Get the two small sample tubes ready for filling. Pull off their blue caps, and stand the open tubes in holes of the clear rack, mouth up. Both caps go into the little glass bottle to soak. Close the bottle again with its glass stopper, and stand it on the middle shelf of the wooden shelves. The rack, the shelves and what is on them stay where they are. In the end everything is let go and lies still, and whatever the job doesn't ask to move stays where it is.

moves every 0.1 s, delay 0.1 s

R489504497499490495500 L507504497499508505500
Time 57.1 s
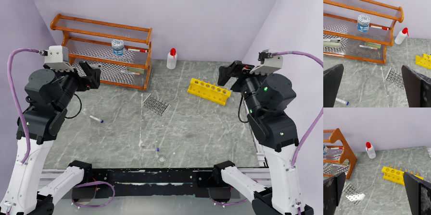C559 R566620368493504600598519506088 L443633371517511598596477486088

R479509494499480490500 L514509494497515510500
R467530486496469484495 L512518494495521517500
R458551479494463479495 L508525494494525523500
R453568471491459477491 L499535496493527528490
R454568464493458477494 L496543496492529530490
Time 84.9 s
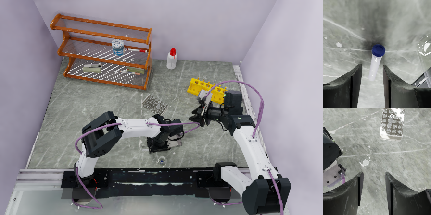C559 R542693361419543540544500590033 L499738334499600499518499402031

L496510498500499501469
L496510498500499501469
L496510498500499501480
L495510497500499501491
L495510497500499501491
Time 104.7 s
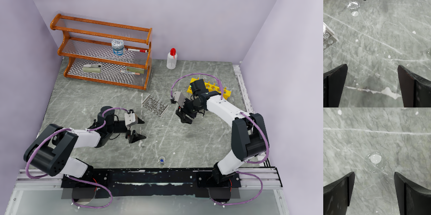C559 R539724375449584518532499595059 L492719353596523515515499401076

R493528502
R495532499497501499500
R495534494495500498500
R497528492495500498500
R498524492496500498500
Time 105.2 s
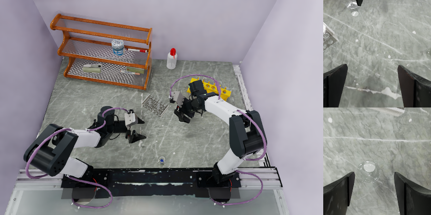C559 R537728379448583521533497594059 L492719353596523515515499401076

R500521491496500498500
R501520490495500497500
R501519490495499497500
R501519489494499497500
R502518490495499497460
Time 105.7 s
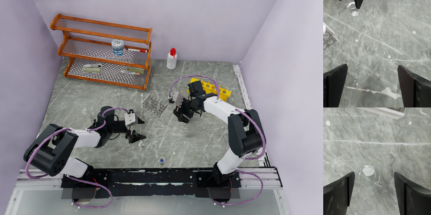C559 R536730379447582521533497594059 L492719353596523515515499401076

R503512493496500498460
R502505497499500499460
R502503498499500499463
R502503498499500499463
R502503498499500499463
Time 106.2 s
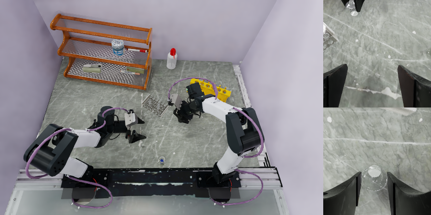C559 R536733377448583518532499595038 L492718353596523515515499401076

R505494492496501498490
R507485487494502497490
R505471482494505496490
R501457479495507497490
R489445464498507498490
R478437454502506500490
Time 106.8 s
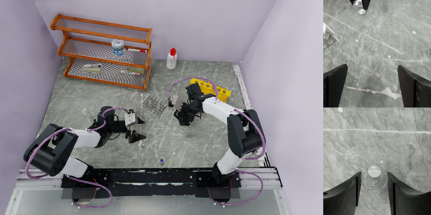C559 R537730371453587513535505593038 L492718353596523515515499401076

R471437442503506501490
R471445433502508501490
R474457429500509500490
R475464428499511500490
R469465429500508503490
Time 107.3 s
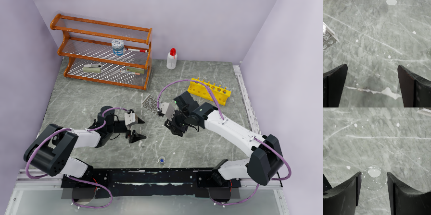C559 R523711347452586517534500594038 L492718353596523515515499401076

R463464431502506506490
R468477438502503506490
R473489447502501505490
R485499473502504504490
R492507492502506504490
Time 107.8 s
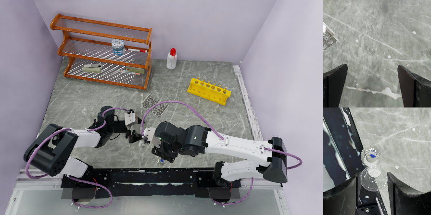C559 R511707318452587513527501596038 L492718353596523515515499401076

R496507505502507505490
R494502508502505506490
R490493508502504507490
R489488507503503508490
R490487507502503507490
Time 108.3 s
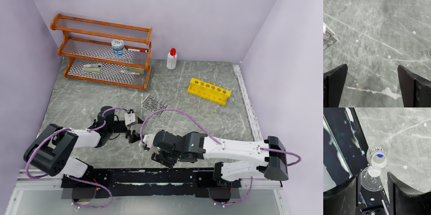C559 R512713315454588513529501596038 L492718353596523515515499401076

R491488507502502506490
R493488507502502506490
R492488506502502506490
R493488505502502506490
R494489504502501505490
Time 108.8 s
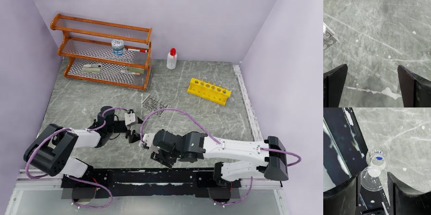C559 R511712316452587515530501595038 L492718353596523515515499401076

R496490503502501504490
R497492502
R497495501
R497496501
R498497500
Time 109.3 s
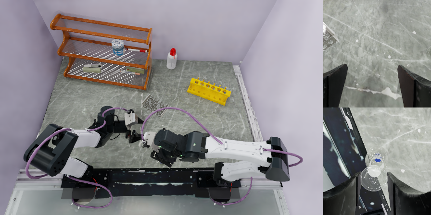C559 R510710317450585517531500595038 L492718353596523515515499401076

R498498500
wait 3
R500503500
R500505501
R499508502
R500511502
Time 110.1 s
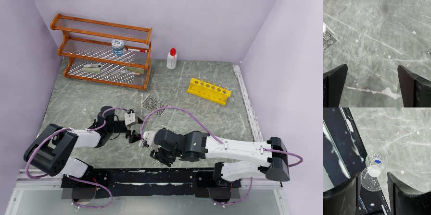C559 R509709317448584517532500595038 L492718353596523515515499401076

R502511502
R504513501
R505514499499500496490
R506514498499499496490
R507514498499499496490
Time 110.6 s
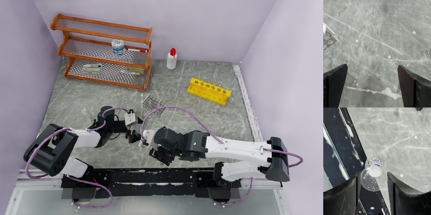C559 R508709318446582518532500595038 L492718353596523515515499401076

R507515498499499495490
R506513498499499496490
R504509499499499497490
R502505499
R501502499
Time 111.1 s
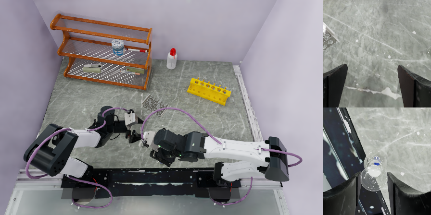C559 R509712318449584518532500595038 L492718353596523515515499401076

hold
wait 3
R500502501
R500503501
R500505500
R500507500
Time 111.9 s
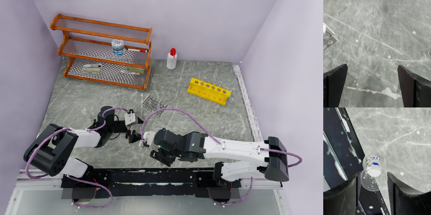C559 R510713318449584518532500595038 L492718353596523515515499401076

R499509500
R499510500
R498511500
R498510500
R498509500
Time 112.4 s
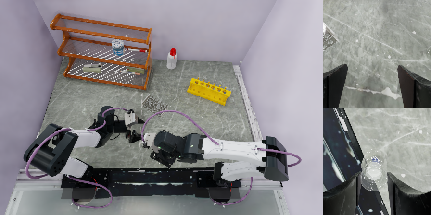C559 R510716318450585517532500595038 L492718353596523515515499401076

R498507500
R498504500
hold
hold
hold
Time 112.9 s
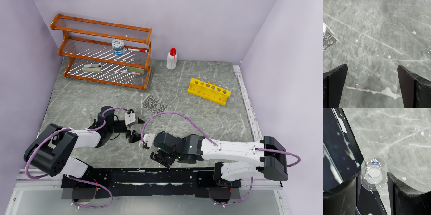C559 R509719318449584518532500595038 L492718353596523515515499401076

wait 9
R501501499500500499519
R501501499500500499519
R502501500500500499518
R501498501
R499495501
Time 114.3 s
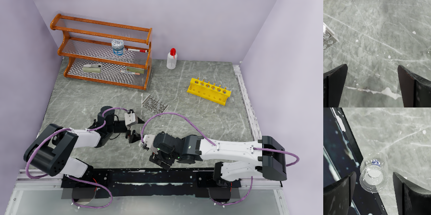C559 R510720318450585517532500595056 L492718353596523515515499401076

R499495500
R499495500
R503488499500500500500 L500503492498505501500
R508482497500500499500 L500506484497510501500
R512473493499496498500 L501512468495516503500
R513466490499491497500 L502517454494521504500
R523463491499485500500 L509517441496524506500
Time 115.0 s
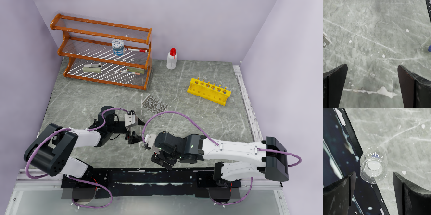C559 R512717318452586516531499595056 L493719349597523506507498400076

R534464493499480501500 L515514432500527506500
R542465504500484505500 L520511430502527506500
R542464514502490508500 L521511432503525505500
R531473510502491506500 L515512453502517505500
R520482501501489504500 L510512474502508505500
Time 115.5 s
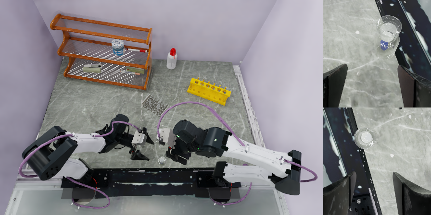C559 R525704321445582513522499598056 L501722324592528472471499404076

R508490494499488501500 L503512494501501505500
R502495493499490500500 L500509502501498504500
R499494495499494501500 L500506504501498503500
R497493497500496501500 L499504503501498502500
R497493497499497501500 L499504503501498502500
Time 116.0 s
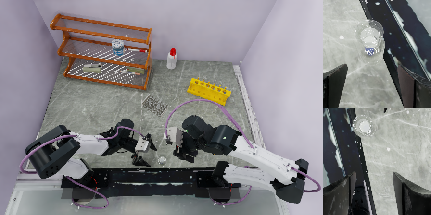C559 R529702321443582509514499599056 L503724319589530467466499406076

R497493498 L499504502500498502500
R497494499 L499504502
R498498499 L498503501
L498503500
L499502499
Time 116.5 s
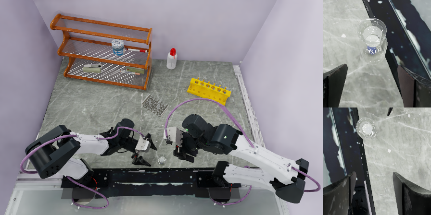C559 R528700320442581507511500599056 L503725320590532469467499406076

hold
hold
hold
L511502500501498499500
L522503501502497497500
L530509495501498498500
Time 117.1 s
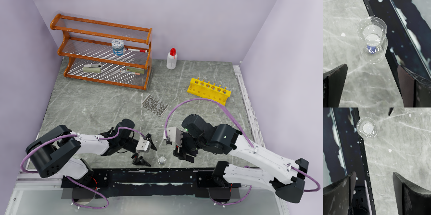C559 R528700320442581506511500599056 L504726320589533469467499405076

L533511491500499498500
L531505495501499497500
L530498500502498495500
L523491506503497494500
L517489507503497494500
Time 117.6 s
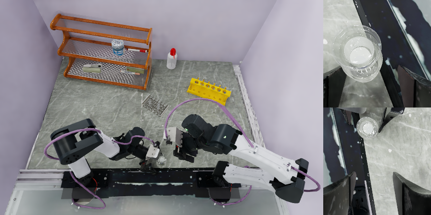C559 R528700320442581506511500599056 L512734314587536466465495406076

L511489506503497495500
L508490506502498495500
L507491505502499496500
L507491504501499496500
L506493503501499496460
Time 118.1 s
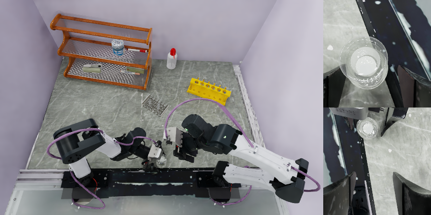C559 R528700320442581506511500599056 L514733315588534468467497406076

L504495502501499497460
L502497501500500499460
L500499500500500500460
L500499500500500500460
L500499500500500500460
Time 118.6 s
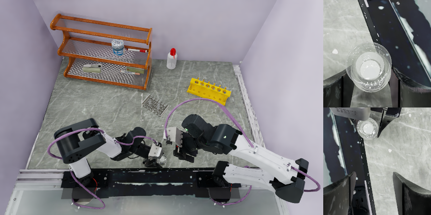C559 R528700320442581506511500599056 L516732316589533469468499405048

L497494500499500501490
L495489500498499503490
L489483503497496505490
L485477506497492506490
L472471523497485504490
L459471539497479503490
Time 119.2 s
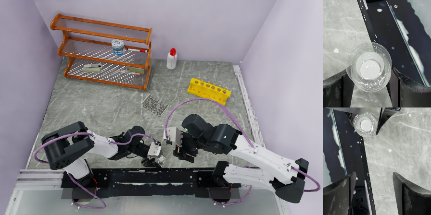C559 R528700320442581506511500599056 L513726316589534471471497404048

L447474556498474503490
L440481558497473503490
L437489556495474504490
L438491555495476504490
L441488557496477502490
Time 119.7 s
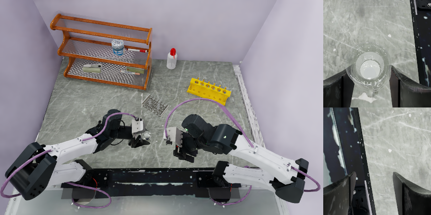C559 R528700320442581506511500599056 L495712342594532509509500400048

L444479560499477500490
L445473562501476499490
L445473563501476499490
L445476562500476499490
L444480562499476499490
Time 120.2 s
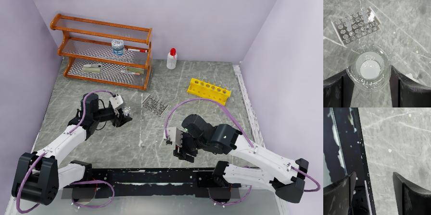C559 R528700320442581506511500599056 L472704369584532544546499411048

L442482563499475500490
L440480566499473500490
L438479569499472500490
L436480570499470500490
L435480569499469499490
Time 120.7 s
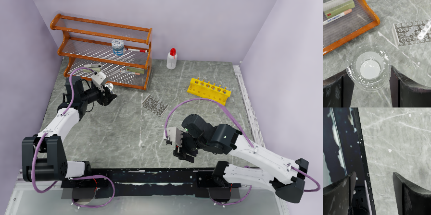C559 R528700320442581506511500599056 L451697395565533569573498432048

L435480569499468500490
L434478570500468500490
L433477571501467500490
L442478568502471500490
L451479563502475500490
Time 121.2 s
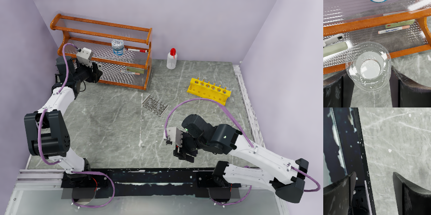C559 R528700320442581506511500599056 L429690423536534587592498462048

L467485548502481500490
L477488534501484500490
L485493516501489500490
L490493508501493500490
L495493504501497500490
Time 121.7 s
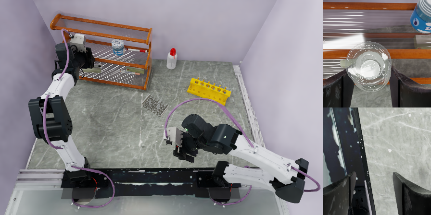C559 R528700320442581507511500599056 L419688439518534593598498482048

L497492503
L498492503
L498492503
L498493503
L499495502
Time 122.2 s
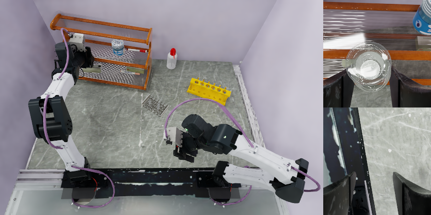C559 R528700320442581507511500599056 L418687439516533593599498483048

L499498501
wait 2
L500501504
L501501507
L502503515
L503505520
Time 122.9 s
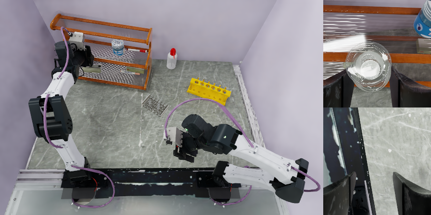C559 R528700320442581507511500599056 L418686440516533593599499484048

L505507525
L506508527
L506507528
L506504528
L506502525
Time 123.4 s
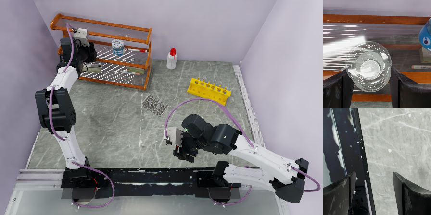C559 R528700320442581507511500599056 L419690450516533593599499484048

L505502523
L504504517
L503507512
L502508506
L502508503
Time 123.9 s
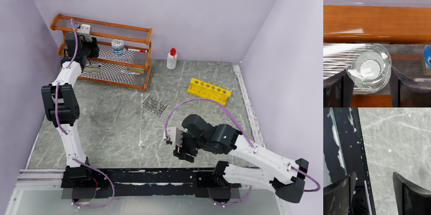C559 R528700320442581507511500599056 L420691460516532593599499484048

L502504501
L502501501
L502501500
L502501500
L502501500
L502501500
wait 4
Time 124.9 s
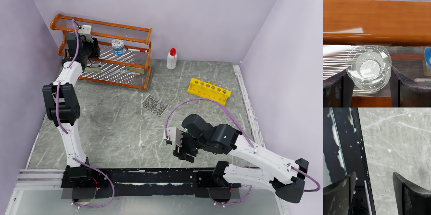C559 R528700320442581507511500599056 L421692461516533593599499484048

hold
hold
L499501500500500500523
L500501500500500500523
L500501500501500500522
hold
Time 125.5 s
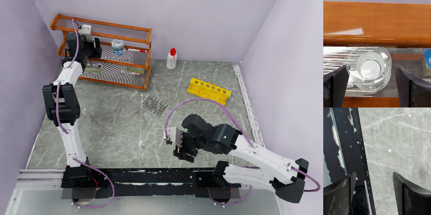C559 R528700320442581507511500599056 L421692461516532593599499484069

L500502499
L500504498
L500505498
L499503489
L498501480
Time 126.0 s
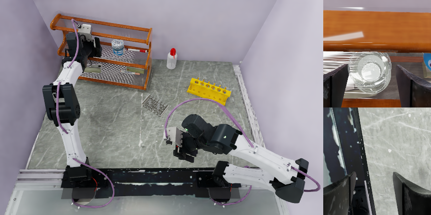C559 R528700320442581507511500599056 L421691461516531594599499484070

L496498469
L494483462
L492476456
L491474455
L488476457503500501500
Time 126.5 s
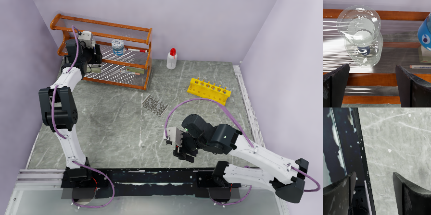C559 R528700320442581507511500599056 L422694452516535592599498483070

L487479459
L490485473
L494491485
L496495494
L496499495
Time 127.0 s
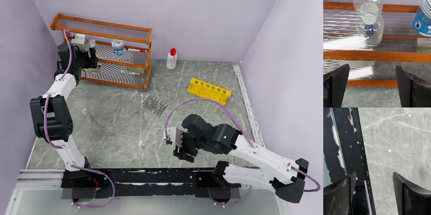C559 R528700320442581507511500599056 L419688440515532593599498485070

L496500495
L496500495
L496500495
L496499495
L497496496
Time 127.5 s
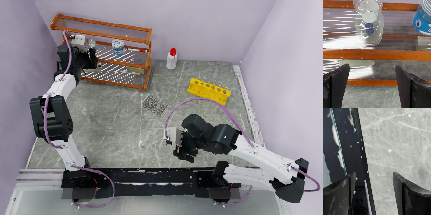C559 R528700320442581507511500599056 L419689439516533593599498484070

L499494497
L501493498
L501496499
hold
L500503500
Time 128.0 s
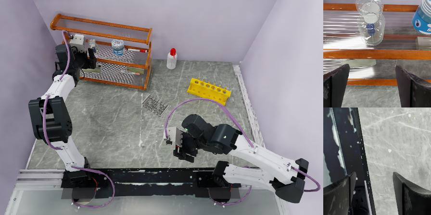C559 R528700320442581507511500599056 L418687438516531594599500483070

L500503500
L501503500
L500503500
L500503500
L500503500
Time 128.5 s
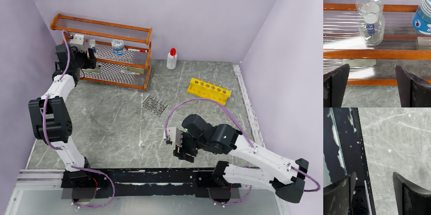C559 R528700320442581507511500599056 L418687438516531594599500483070

L500503500
L500503500
L501503500
L500503500
L500503500
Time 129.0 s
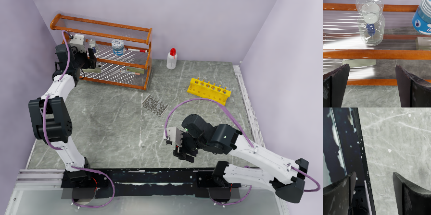C559 R528700320442581507511500599056 L418687438516531594599500483070

L500503500
L500503500
L500502500
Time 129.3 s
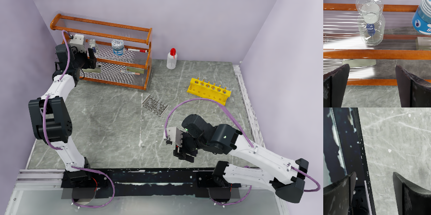C559 R528700320442581507511500599056 L418687438516531594599500483070

L500502500
L500502500
L500502500
L500502500
L500502500
done
